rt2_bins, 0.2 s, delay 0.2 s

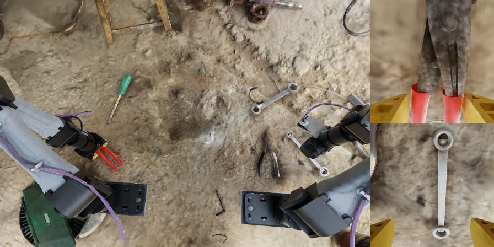R 217 -435 119, -1 1 -100, 64 -77 -1, 66. L 162 418 33, -6 -7 -100, 85 -52 -1, 43. Camera 57 2 876, 27 6 -96, 6 -100 -4

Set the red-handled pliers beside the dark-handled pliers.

0 128 128 128 128 128 128 75 131 84 134 128 128 111 255
